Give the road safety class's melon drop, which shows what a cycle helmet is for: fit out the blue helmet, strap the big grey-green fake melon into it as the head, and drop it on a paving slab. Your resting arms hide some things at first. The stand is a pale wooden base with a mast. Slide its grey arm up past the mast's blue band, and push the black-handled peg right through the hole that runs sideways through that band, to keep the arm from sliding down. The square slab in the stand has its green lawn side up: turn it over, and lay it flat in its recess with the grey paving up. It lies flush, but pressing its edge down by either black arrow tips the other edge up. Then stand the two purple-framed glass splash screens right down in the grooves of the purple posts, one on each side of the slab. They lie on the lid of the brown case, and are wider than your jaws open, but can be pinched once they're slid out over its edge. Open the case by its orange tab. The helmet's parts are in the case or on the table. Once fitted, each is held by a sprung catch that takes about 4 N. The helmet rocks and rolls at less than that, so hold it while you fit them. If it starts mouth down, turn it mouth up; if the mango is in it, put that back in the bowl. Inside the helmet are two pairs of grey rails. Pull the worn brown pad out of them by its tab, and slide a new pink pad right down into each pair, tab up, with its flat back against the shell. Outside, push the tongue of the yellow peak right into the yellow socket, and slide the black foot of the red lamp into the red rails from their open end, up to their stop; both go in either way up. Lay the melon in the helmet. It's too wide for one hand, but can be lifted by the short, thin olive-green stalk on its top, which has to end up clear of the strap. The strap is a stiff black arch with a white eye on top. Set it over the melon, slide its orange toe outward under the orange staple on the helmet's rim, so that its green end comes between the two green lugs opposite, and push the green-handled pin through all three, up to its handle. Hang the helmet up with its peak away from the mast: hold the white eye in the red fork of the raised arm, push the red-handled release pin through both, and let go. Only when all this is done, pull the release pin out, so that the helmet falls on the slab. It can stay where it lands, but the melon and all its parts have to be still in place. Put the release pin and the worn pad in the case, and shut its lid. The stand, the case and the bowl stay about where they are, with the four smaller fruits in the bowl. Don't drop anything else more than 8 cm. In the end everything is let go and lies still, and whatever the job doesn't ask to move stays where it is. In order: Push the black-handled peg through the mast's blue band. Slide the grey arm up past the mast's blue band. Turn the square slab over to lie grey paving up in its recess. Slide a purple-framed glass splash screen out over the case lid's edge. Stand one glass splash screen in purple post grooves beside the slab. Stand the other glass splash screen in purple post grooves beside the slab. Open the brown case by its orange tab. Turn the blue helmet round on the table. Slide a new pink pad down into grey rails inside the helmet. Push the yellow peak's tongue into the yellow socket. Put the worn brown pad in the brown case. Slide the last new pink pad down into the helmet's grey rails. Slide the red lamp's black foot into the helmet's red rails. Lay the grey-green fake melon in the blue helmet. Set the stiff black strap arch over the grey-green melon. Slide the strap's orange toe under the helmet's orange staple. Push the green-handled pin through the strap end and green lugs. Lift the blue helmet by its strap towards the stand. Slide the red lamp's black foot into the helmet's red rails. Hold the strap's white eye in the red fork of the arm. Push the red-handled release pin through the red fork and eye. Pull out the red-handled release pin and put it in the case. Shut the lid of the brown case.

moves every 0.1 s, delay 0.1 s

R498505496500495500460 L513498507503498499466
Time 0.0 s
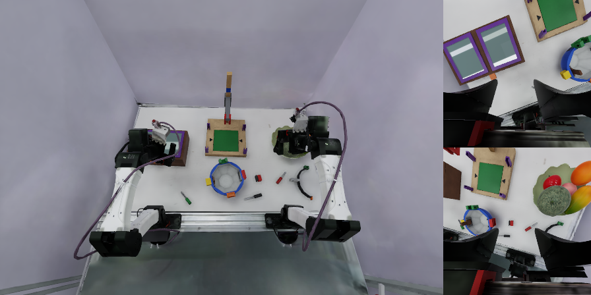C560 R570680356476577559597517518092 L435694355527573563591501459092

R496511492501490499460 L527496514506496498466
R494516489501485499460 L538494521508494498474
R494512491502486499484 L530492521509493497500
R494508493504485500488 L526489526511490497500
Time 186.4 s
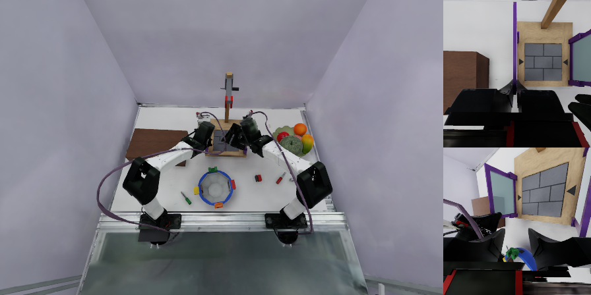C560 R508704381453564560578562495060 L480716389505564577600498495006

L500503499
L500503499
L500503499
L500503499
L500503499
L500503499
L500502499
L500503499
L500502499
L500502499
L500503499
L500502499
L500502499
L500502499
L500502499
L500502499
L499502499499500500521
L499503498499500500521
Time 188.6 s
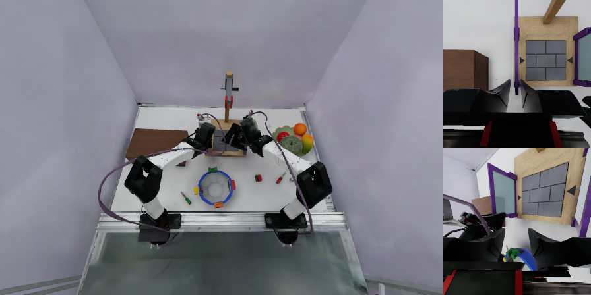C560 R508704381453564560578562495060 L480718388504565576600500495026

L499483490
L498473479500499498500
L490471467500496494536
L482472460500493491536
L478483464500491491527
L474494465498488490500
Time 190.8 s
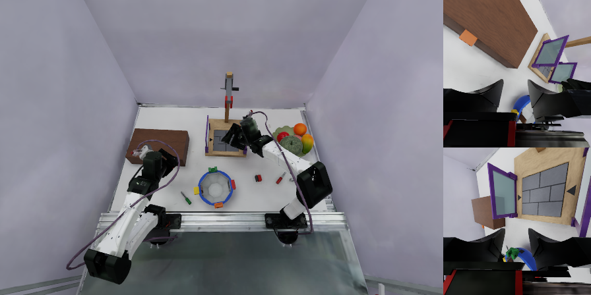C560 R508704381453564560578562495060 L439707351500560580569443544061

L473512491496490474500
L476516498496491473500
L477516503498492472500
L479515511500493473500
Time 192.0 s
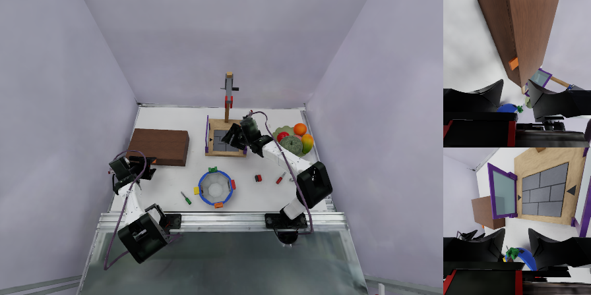C560 R508704381453564560578562495060 L414718355503566575515425565061

L493496509505497493500
L494497508504498493500
L494497508504497493500
L495497507503498493500
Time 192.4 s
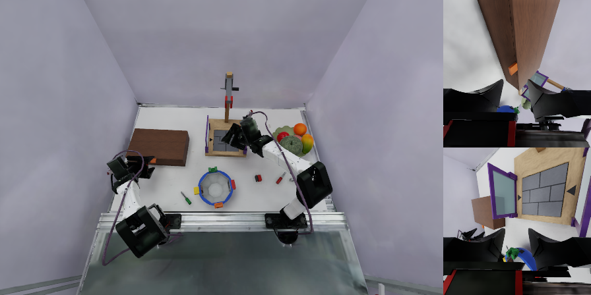C560 R508704381453564560578562495060 L412719357503565576510424564061

L497496506503499495500
L499495504503500496500
L500494504503500497500
L500493503503500497500
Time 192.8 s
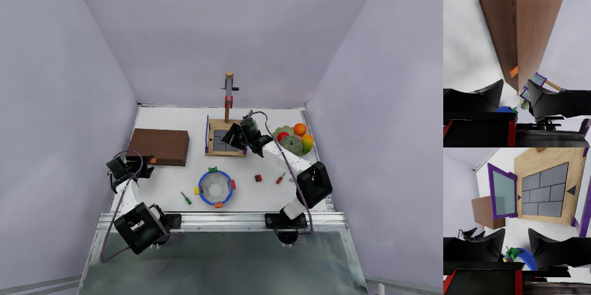C560 R508704381453564560578562495060 L411719358504565576507424565061

L500494503503500497500
L500494503503500497500
L500496503
L500497502
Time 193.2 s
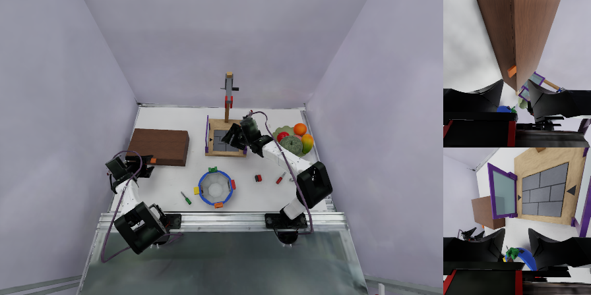C560 R508704381453564560578562495060 L411718359505563577505423563061

L500498501
hold
hold
hold
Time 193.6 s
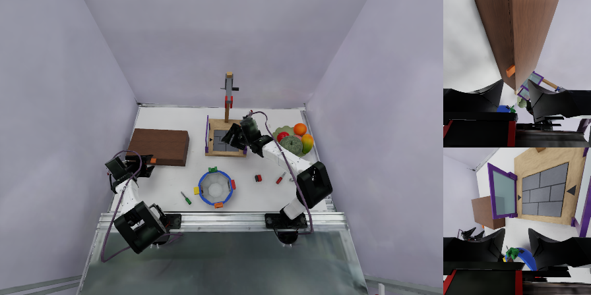C560 R508704381453564560578562495060 L411718359506562578504422562061

L499503505
L499506510
L499509514
L498511516
L499511518501500503500
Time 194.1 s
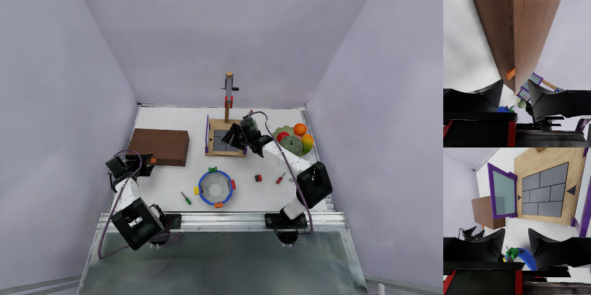C560 R508704381453564560578562495060 L411720362507562578503422562061

L498512518501499504500
L498498513501499504500
L498485508500498503500
L498466506500498503500
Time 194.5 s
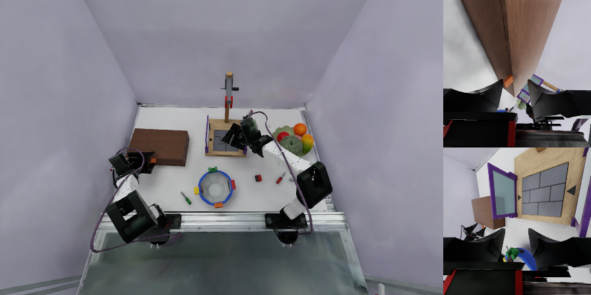C560 R508704381453564560578562495060 L411721365507562578504421562061

L499450509500498503500
L500438515500499503500
L501431520501499503500
L501430527502499502500
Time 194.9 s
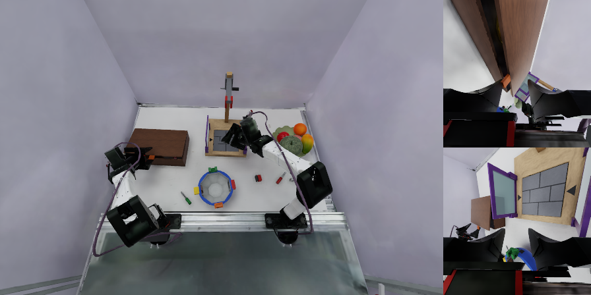C560 R508704381453564560578562495060 L410710368507563577504422563062

L502436530
L503448533
L503456536497497500500
L503460541497497500500
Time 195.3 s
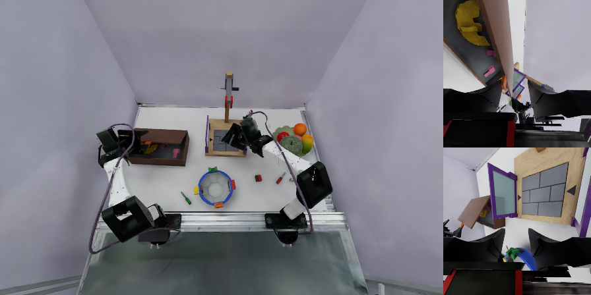C560 R508704381453564560578562495060 L411687380507560580506420560062

L503462545497497500500
L503469546498497500500
L503476544498497501500
L502484536498496501500
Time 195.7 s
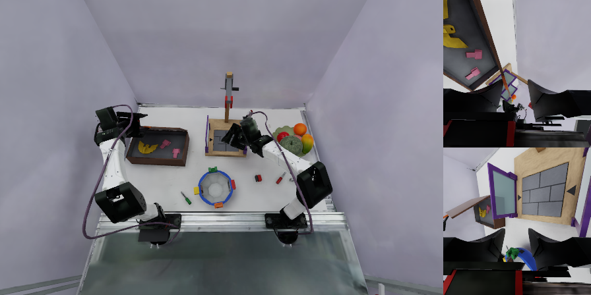C560 R508704381453564560578562495060 L412677393507560580506420560062

L502488537497496501500
L502489539497497501500
L502492532498497501500
L502495531498497502500
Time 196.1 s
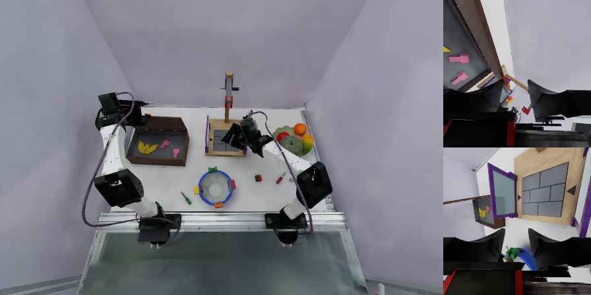C560 R508704381453564560578562495060 L412672406508560580506420560062

L503497528498497502500
L502497529498497502500
L503498528499498502500
L502500522498498502500
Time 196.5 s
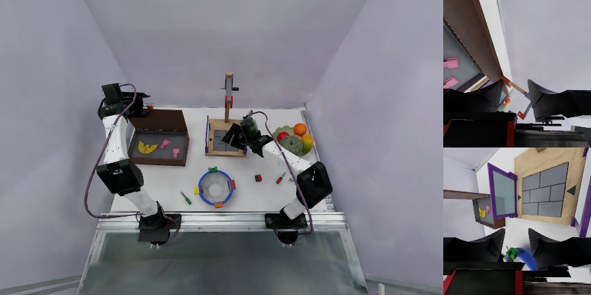C560 R508704381453564560578562495060 L413670417507560580505420560062

L502501519498497502500
L502495504498497502500
L502489490498497502500
L501483477498498502500
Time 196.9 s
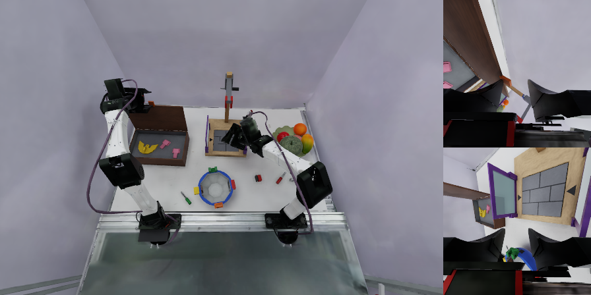C560 R508704381453564560578562495060 L413670421507560579505420560062

L501477470498498502500
L501474473500498503500
L502476479501499503500
L500483486501499503500
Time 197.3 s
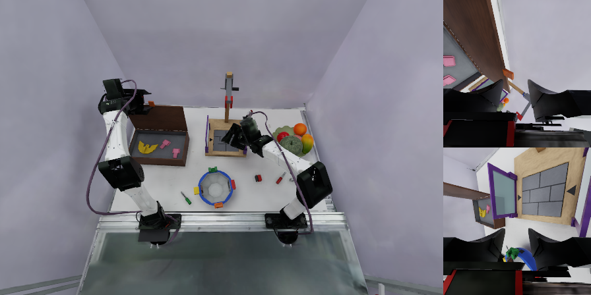C560 R508704381453564560578562495060 L414668416508562578504422562062

L499490490500499503500
L499493491500499503500
L499492491500499503500
L498492492500499503500
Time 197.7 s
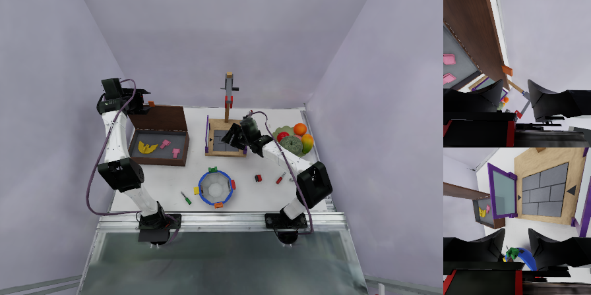C560 R508704381453564560578562495060 L414667415508562578504422562062

L498492494501499503500
L498494496
L498498499
hold
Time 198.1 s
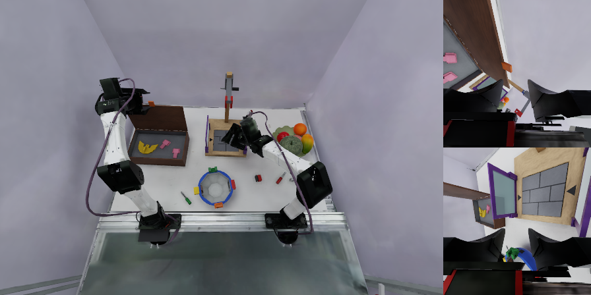C560 R508704381453564560578562495060 L414664413506561579506421561062

L499503502
L500504502
L500503502
L500503502
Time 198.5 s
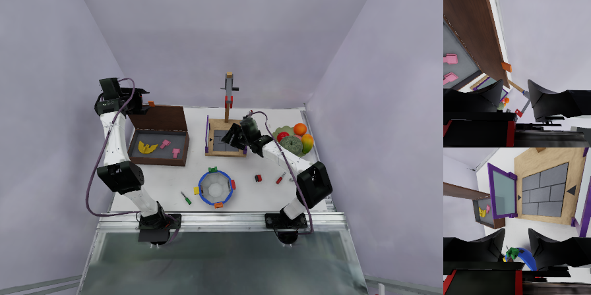C560 R508704381453564560578562495060 L414664413505561579506421561062

L500503502
L500503502
L500503502
L500503502
L500503502
L500503502
L500503502
L500503502
L500503502
L500503501
L500503501
L500504501
R502500492503493497508 L505514493498505505480
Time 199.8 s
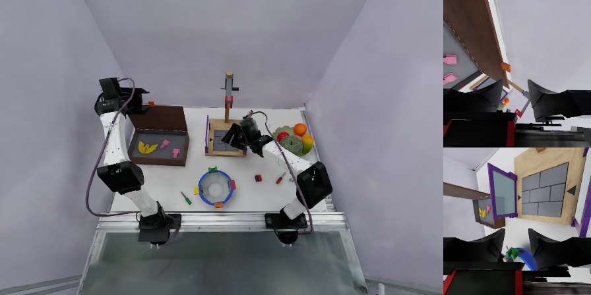C560 R508704381453564560578563495060 L414663413505561579506421561062

R503500485506487494507 L509525486496511511480
R505500478509480491506 L513532478496517517485
R506500473511476490500 L516523472499520520500
R506499472512474489500 L517512470503522522500
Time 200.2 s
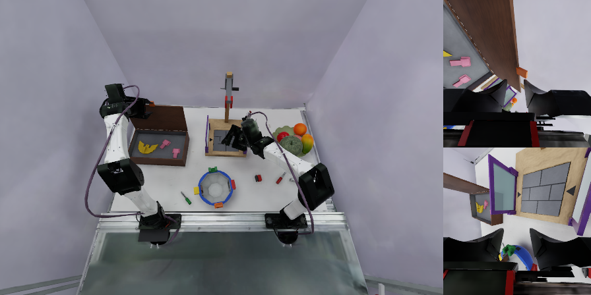C560 R509704376449564558581558507067 L415679409507569572519429567043

R506501471512473488500 L519507471504523523500
R506503471512473488500 L521510474504524523500
R507505469511473487500 L521516475502525523500
R507507468511472487500 L520521475501524523500
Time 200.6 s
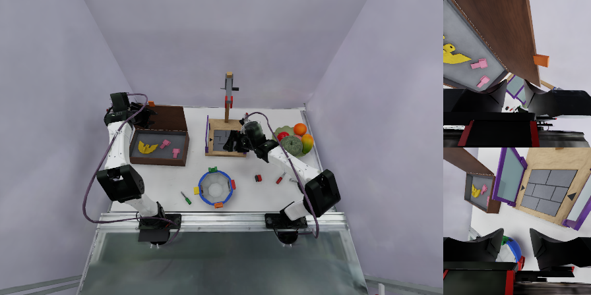C560 R511703370443562554582550529067 L419684401509570570542433561043

R506507467511472487500 L518521475501524523500
R505508467511472487500 L517520474501523523500
R505509466510472487500 L516519475502523523500
R506510466510472487500 L515519475502523523500
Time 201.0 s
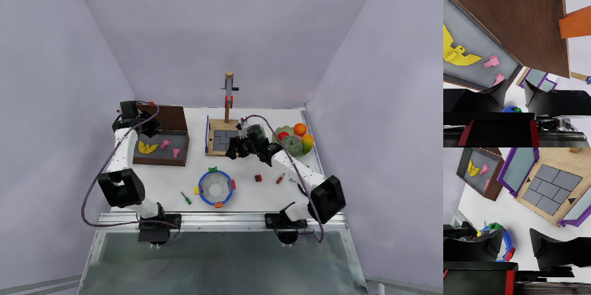C560 R512703362437563546576536554067 L424697391511575565569447549043

R507511466510472487500 L515520476501523523500
R507513466510471487500 L515521476501523523500
R507513466510471487500 L514521477501523523500
R507514466510471487500 L514522476501523522500
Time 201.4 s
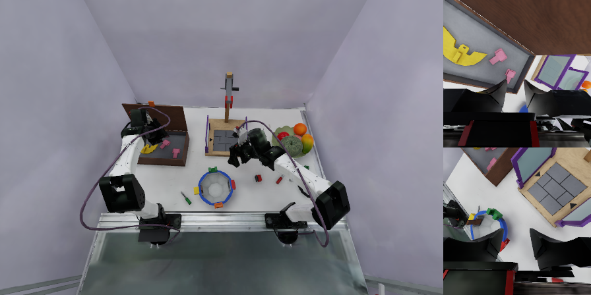C560 R514704354434565538564522574067 L429707383510579560587463533043

R508514465510472487500 L513522477501522522500
R508515465510472487500 L513522477501522522500
R508515466509472487500 L512522478501522522500
R509516466509472487500 L512522478501522522500
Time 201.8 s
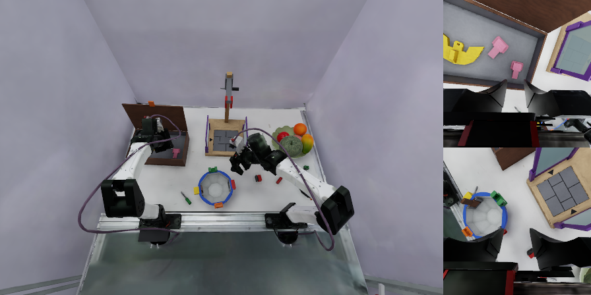C560 R516706347434569530549508587067 L432716376509582556597479515043

R509517467508472487500 L511522480501521522500
R508516473506479490500 L507513486502515517500
R508515473506479490500 L502502494503509511500
R508516473506478489500 L497493501504503506500
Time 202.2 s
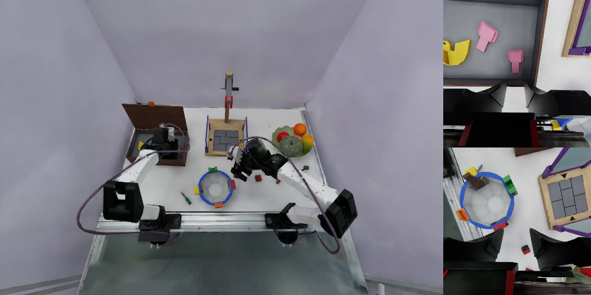C560 R517708340435572523529496596067 L436725368505585552600497496043

R509516471507476489500 L497490503504501503500
R509516472507478489500 L499491501503501502500
R510515476506481489500 L500492500
R509512483504486491500 L500493500
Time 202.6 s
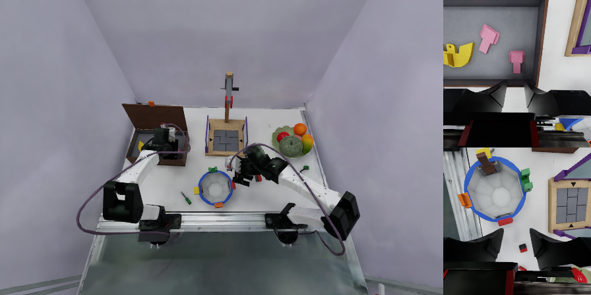C560 R518710333436576516510487599067 L435724369503584554600500494043

R509512486503489492500 L501495500
R509512487503490492500 L502498499
R509512485503489493500 L502500499
R508512485503489493500
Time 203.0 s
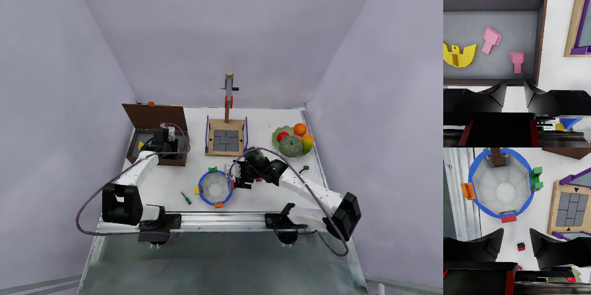C560 R519711330439578513497482598067 L435722369503583556600501493043

R509512485502489492500
R508512487501491493500
R508511489500493494500
R507510492500496495500
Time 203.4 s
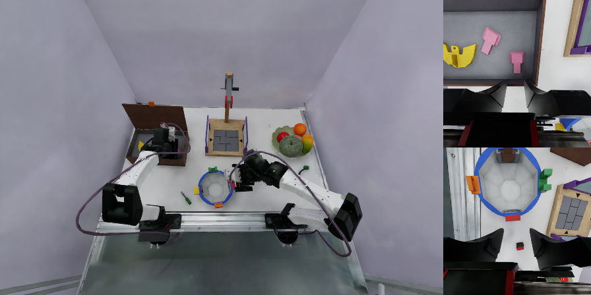C560 R520712328440579511490479597067 L435722369503583556600501493043

R507509493499497495500
R506509493499497496500
R506508494499498496500
R505508494499498496500
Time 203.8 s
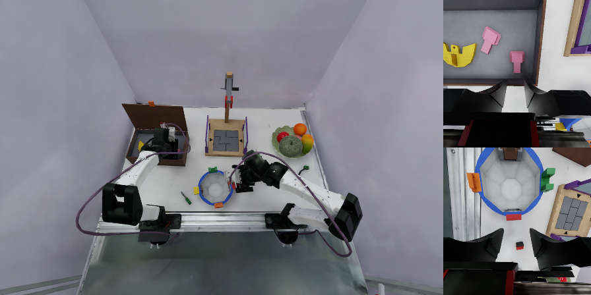C560 R521713327441580510488479597067 L435723369503583555600501493043

R504505496499499497500
R502502498
hold
hold
